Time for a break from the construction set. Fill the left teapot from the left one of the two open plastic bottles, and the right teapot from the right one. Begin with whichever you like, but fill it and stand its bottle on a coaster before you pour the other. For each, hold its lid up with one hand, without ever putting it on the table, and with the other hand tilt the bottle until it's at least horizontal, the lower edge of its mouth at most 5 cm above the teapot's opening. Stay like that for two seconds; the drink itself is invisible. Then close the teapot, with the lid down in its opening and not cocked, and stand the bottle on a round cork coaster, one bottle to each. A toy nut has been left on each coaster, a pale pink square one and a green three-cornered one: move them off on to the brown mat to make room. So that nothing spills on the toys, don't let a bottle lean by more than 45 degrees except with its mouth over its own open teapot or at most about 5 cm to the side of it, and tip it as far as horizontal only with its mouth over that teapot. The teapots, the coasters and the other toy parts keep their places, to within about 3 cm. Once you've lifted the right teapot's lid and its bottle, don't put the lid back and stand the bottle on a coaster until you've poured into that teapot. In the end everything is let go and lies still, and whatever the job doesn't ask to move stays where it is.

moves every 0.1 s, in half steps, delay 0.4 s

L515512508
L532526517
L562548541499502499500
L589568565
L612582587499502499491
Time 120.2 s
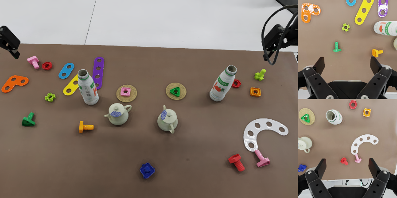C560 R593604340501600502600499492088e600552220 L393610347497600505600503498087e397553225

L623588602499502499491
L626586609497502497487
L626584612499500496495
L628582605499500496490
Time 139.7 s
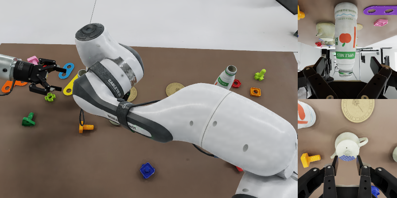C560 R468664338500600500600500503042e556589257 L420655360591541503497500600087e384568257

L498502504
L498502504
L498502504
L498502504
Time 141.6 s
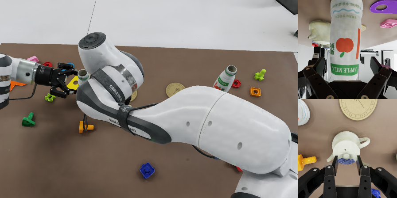C560 R469671337501600498600499504042e556589257 L436662360591541503496502600087e388569259

R498508507 L509510498
R498506504 L504508496
R500504503 L504508496
L504508496
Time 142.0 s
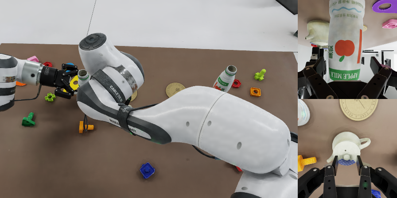C560 R469671337501600499600499504042e556589257 L439663360591541503496502600087e389569260

L504508496
L504506496
L503504497
hold
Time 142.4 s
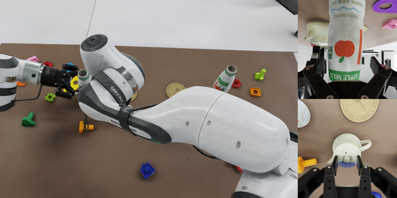C560 R469672338500600500600500503042e557590257 L440663360591541503496502600087e389569260

hold
hold
hold
R500498500500502500460 L499500501500500500460
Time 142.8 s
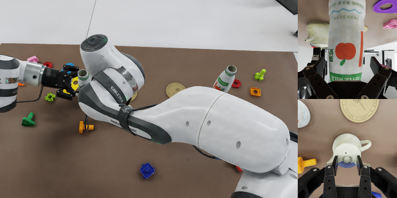C560 R469672338500600500600500503042e557590257 L441664360591541503497500600087e389569260

R500498500500502500460 L499500501500500500460
R500498500500500500460 L499500501500500500460
R500498500500500500475 L500500500500500500460
R500498500500500500487 L500500500500500500460
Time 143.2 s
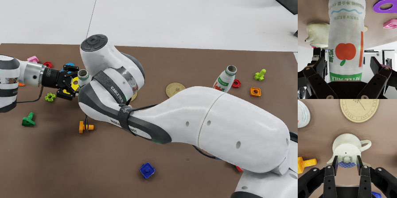C560 R469672338500600500600500503042e557590257 L441664360591541503497500600087e389569260

R500498500500500500487 L499500499500500500460
R500498500500500500487 L499500499500500500460
hold
L499500499
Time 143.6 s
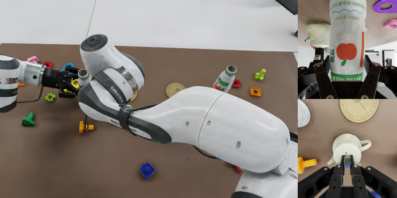C560 R469672338500600500600500503013e557589257 L441664360591541503497500600065e389569260

L500500500
L500500500
L499500499
L499500499
L500500500
L500500500
R500484500
R500470500
R500452497 L500500500
R503440494
R513432467 L501478499500500494490
R521432437 L504456499500500492490
R531448409 L531424499505504485490
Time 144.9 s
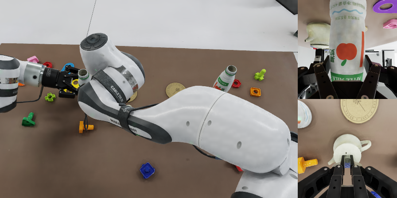C560 R468670338499600500600501503013e557589257 L441664360591541503497500600065e389569260

R542468386 L555394496511506482490
R547486385494500500490 L588398493526516490490
R548498392494500503490 L611414491541522501490
R545504407494502503490 L612444490552526510490
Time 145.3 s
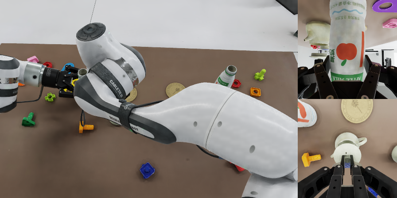C560 R469661337499600502600501503013e558585254 L441663360592540503496500600065e389569260

R542506421494502503490 L608468494556526514490
R533506435494502503490 L582482495550524514490
R525504445496502504490 L557488494545520513490
R518504454496502504490 L530488497536516510490
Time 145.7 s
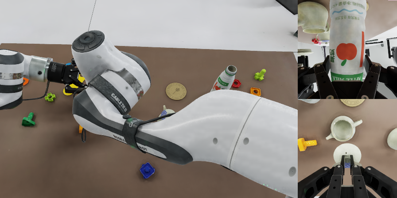C560 R472657325501600502600499504013e563574247 L451654360594535502502490599065e391567258

R515502460496502504490 L516486499531514510490
R509502468496502504490 L507484496525512510490
R506502473494502505490 L504482496519510509490
R502500479495502507490 L505482493517508509490
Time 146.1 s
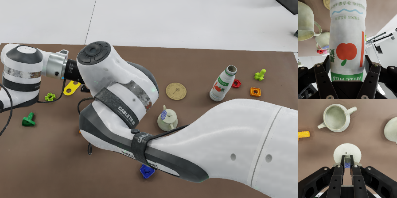C560 R477658317502600502600498504013e568568242 L466653359591541500516463591065e396566256

R502500482495502507490 L505482493514508509490
R501500483496502504490 L502482493510506508490
R502500482496502504490 L500482492507506507490
R502500485 L499484490504504507490
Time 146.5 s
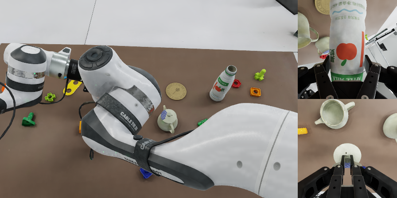C560 R478658314502600502600498504013e569566240 L468654360591542501521454586065e397566256

R502498490 L499484490503504506490
R502498496 L499484490501504507490
L499484490501504507490
L499488493
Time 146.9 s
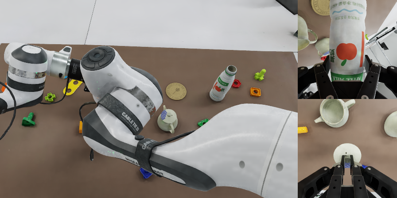C560 R478658313501600500600499503013e570566240 L469653360590543502522450584065e398565256

L497494494
L497500497
L497506497
L499508499
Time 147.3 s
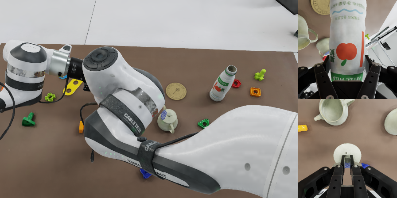C560 R479658312500600500600500502013e571565239 L469652359590545501525449582065e398565255

L497506500
hold
hold
hold
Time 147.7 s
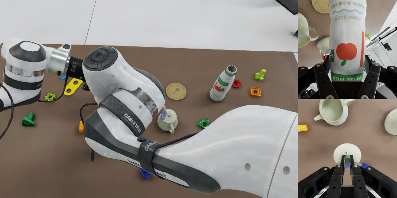C560 R479658312500600500600500502013e571565239 L469651359589546500526449582065e398564254

hold
hold
hold
hold
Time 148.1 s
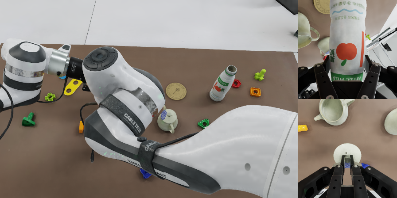C560 R479658312500600500600500502013e571565239 L468651359589546501525450583065e398564254

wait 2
L503504503510504502490
L506508503518508505490
L507516505536516510490
L508522506550524514490
L511526506561528517490
L513528505568532519490
L513530502571532519490
L514530498573534520490
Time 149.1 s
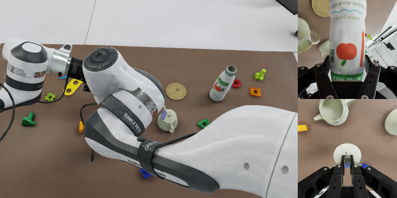C560 R479658312500600500600500503013e570565239 L469653359587549501530444577065e399564254

L514530495571534522490
L515526492571534522490
L515520489568532522490
L513516488567530520490
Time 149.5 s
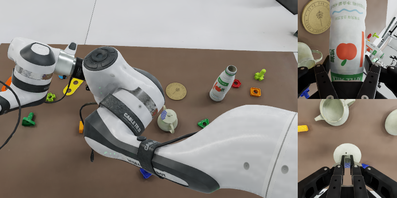C560 R479658312500600500600500503013e570565239 L470656361584554505544428554065e400564254

L511510485559526517490
L511506485552522512490
L508500485541516509490
L506498486535512506490
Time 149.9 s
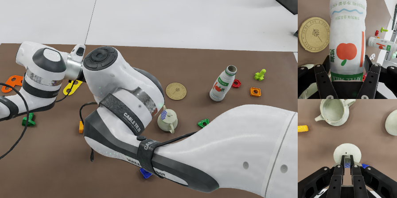C560 R478658312500600500600500503013e570565239 L473662362578561512560421515065e403564253

L505496487528510504490
L505494490524508503490
L505494490518506502490
L503492492517504501490
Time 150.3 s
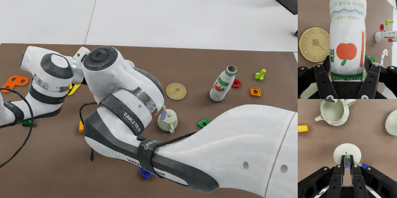C560 R478658312500600500600500503013e570565239 L475664361575564517566426489065e404563251

L503492492513502499490
L502492490511500498490
L502492490509498498490
L501492489507498499490
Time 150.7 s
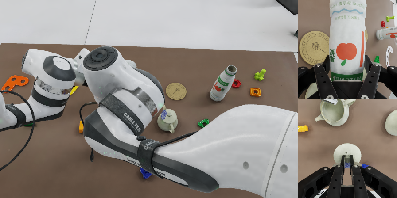C560 R478658312500600500600500503013e570565239 L476665361574564519567429479065e405562251

L501492489
L499492493
L497494497
L496498501
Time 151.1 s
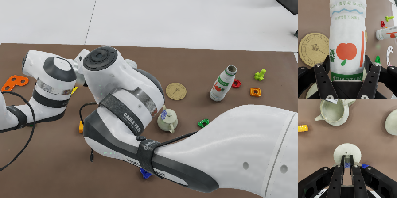C560 R478658312500600500600500503013e570565239 L476665361574563521567429477065e405562250

L497502503
L498502504
L501502504
L503502503
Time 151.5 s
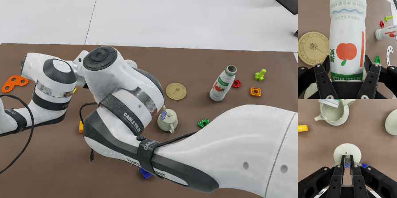C560 R479658312500600500600500503013e570565239 L476664359574563522567430476065e405561248

L503502503
L503502503
L503502503
L503502503
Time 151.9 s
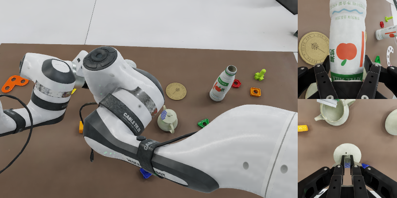C560 R479658312500600500600500503013e570565239 L476663359574563523567430476065e405561248

L503502503
L503502503
L503502503
L503502503
L503502503
L503502503
L503502503
L501500504
L501500504
L501498504
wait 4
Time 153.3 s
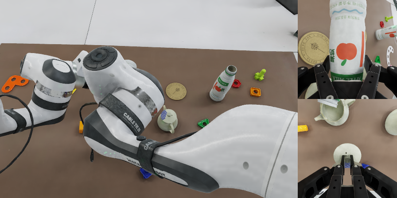C560 R479658312500600500600500503013e570565239 L476664359574563522567430476065e405561248

hold
L499500499493500501490
L497498500484498501490
L494494500469494501490
L490492501456492502490
L486488502442488504490
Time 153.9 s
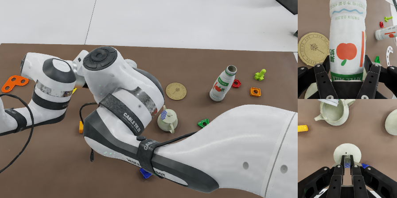C560 R479658312500600500600500503013e570565239 L476663360575563522567430476065e405561249

L483486502433488504490
L484484501427486506490
L486484502425486506490
L489484502422484506490
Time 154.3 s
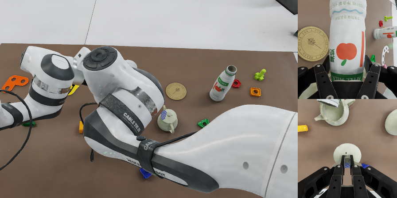C560 R479658312500600500600500503013e570565239 L477662359575565514566426488065e404562250

L489484502420484508490
L489484502420486508490
L489482502419486509490
L490488507419486509490
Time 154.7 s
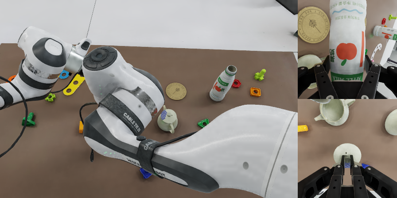C560 R479658312500600500600500503013e570565239 L475657357575566495566427519065e403565254

L492494510420486510490
R492506521 L499500517420488510490
R482510543 L506502522420488510490
R468518581 L515498532422488509490
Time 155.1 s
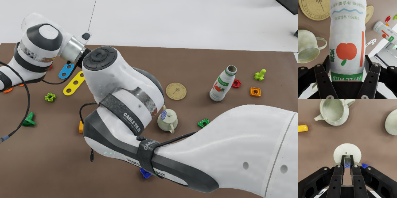C560 R479658312500600500600500503013e570565239 L474652356576559474563441551065e402571263

R454526610 L522492539425488506490
R448534615 L528496542435488505490
R447538608 L529502544443490503490
R452538587 L528520537462494502490
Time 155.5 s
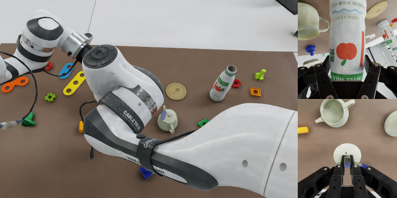C560 R478657315500600500600500502013e569567241 L474650357577547458560467573065e400582274

R459530567 L526532528474496502490
R468524551 L522534518484498501490
R474520540 L519530509489498502490
R482520530 L517520504491498502490
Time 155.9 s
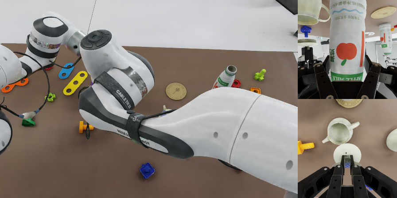C560 R474660329500600500600500502013e563576249 L476651362579535450556493582065e400597283

R488522522 L517512501493498504490
R491518517 L516504499493498504490
R495512513 L516500499494498503490
R497508511 L517500501494498503490
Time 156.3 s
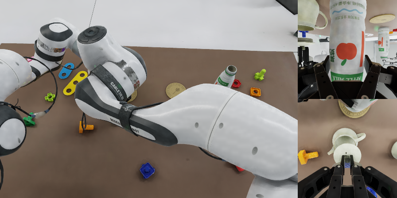C560 R470664335500600499600500502013e558585255 L476657365580531448555497583065e401607288

R498506510 L517500501494498503490
R497506508 L517500501494498503490
R497508508 L517500501494498503490
R497508508 L516500499494498503490
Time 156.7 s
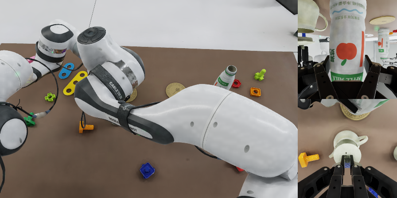C560 R469665336500600499600500502013e557587256 L476658365580531448555497583065e401608288

R497506506 L511500501
R497504503 L506500503
L501500504
L498500504
R500496497
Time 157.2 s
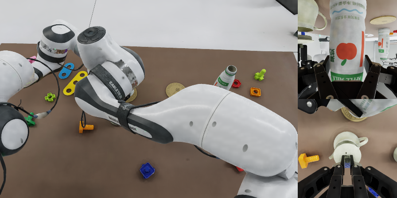C560 R469666337500600500600500503013e557588256 L478658364580530448555499583065e401608288

hold
hold
hold
hold
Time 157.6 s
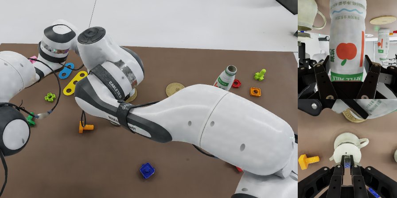C560 R468667338500600500600500503013e556589257 L479658365580530448555500584065e402609288

R501508499 L497510500
R501518499 L499518499
R501524499 L499524499
R501530499 L499526499
R501530499 L499524499
R500528500 L499520499
R499524501 L499516499
R499522501 L499514499
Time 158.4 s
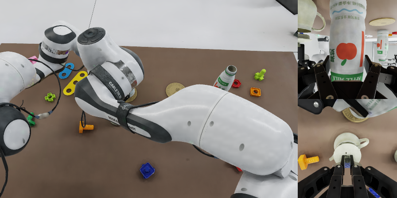C560 R468667338500600500600500503013e556589257 L479659365580530448554500584065e402609288

R499518501 L499510499
R499514501 L499508499
R499510501 L499508499
R500508503 L499508499
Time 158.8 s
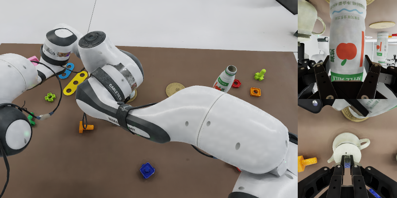C560 R469670337501600499600499503013e556590257 L479662365580530448554502584065e402611289

R500508503 L499508499
R500508503 L499508499
R501508501 L499508499
R504506499 L499508499
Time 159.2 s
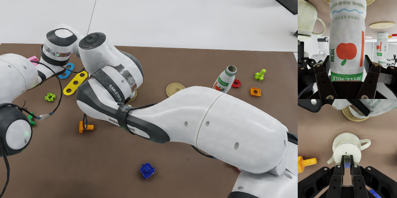C560 R469671337501600499600499503013e556591257 L479663365580530448554502584065e402611289

R507502499 L499508499
R506502497 L499508499
R506502497 L499508499
R506502497 L499508499
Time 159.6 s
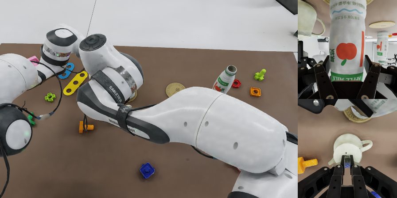C560 R468672338500600499600500503013e556591257 L479663365580530448554500584065e402611289

R506502497 L499508499
R503502497 L499508499
L499508499
L499508499
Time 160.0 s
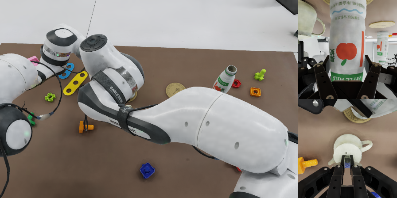C560 R468672338499600500600501503013e556590257 L479663365580530448554500584065e402611289

L499508499
R500502497500500500521 L499508499500502503522
R500502497500500500521 L499508499500500503522
R500502497500500500521 L499508499500500503522
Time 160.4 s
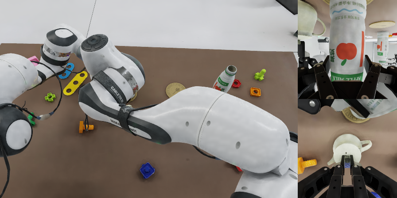C560 R469672338500600500600500503013e557589257 L479663365580530448554500584065e402611289

R497498500500500500512 L499504499499500501516
R497494503 L499494499
R497494503 L500486500
R497494503 L499482501
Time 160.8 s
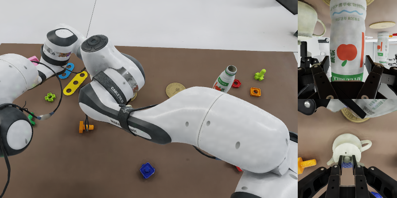C560 R469673338500600500600500503022e557589257 L479663365580530448555500584071e402611289

R497494503 L500482500
R497494503 L500486497
R497494503 L500490494
R497494503 L497492494
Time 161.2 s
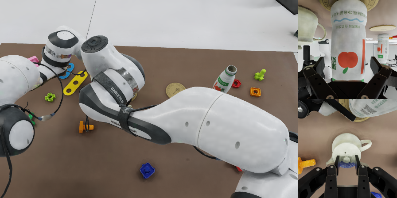C560 R469673337500600499600500503034e557589257 L479666365580531448555500584087e402612289

R497496503 L496494496
R496474501 L496494496
R496454501 L496494496
R521426502494510508500 L497496494
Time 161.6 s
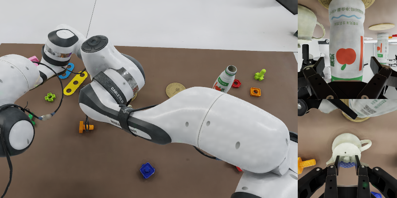C560 R469673337500600500600500503034e557589257 L479665365580531448555499584087e402612289

R545406499487520515500 L499498496
R582400501479528522507 L499500496
R613402497475532523507 L502500496
R636412492475532523516 L493482501
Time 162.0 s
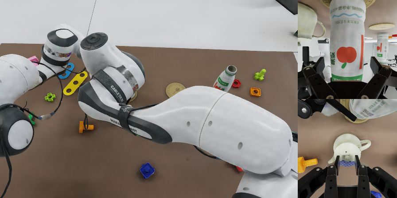C560 R469669338499600501600501502034e558588257 L479664365580531448555500584087e402612289

R644420486475530523509 L485464508
R642428481475528523517 L474440516
R641432480478528523508 L466422525
R640438481478528523515 L459402535503498503500
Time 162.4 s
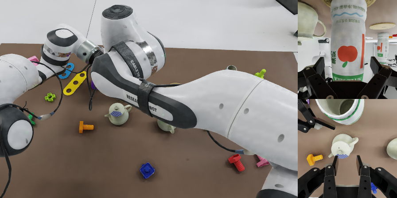C560 R479654342489599495599511488041e566580256 L478663365580531448555500584087e402611289

R640442484478528523507 L456390540505498506500
R641446485478528526515 L479394524509492519493
R639450490479528527508 L504404507513488529493
R640454494479528527515 L539420478515482543478
